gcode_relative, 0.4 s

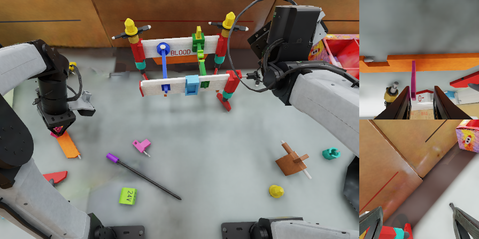R 461 -258 206, 81 -38 -45, -58 -66 -49, 81. L 298 370 55, -33 38 -86, -78 -63 2, 28. Camera 80 6 553, 43 -1 -90, -3 -100 0

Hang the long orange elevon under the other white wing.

T1 G91 G1 X0.0 Y0.0 Z0.0 A0.0 B0.0 C0.0 S82.3
T2 G91 G1 X-3.3 Y4.8 Z-10.3 A0.0 B-0.2 C0.1 S28.1
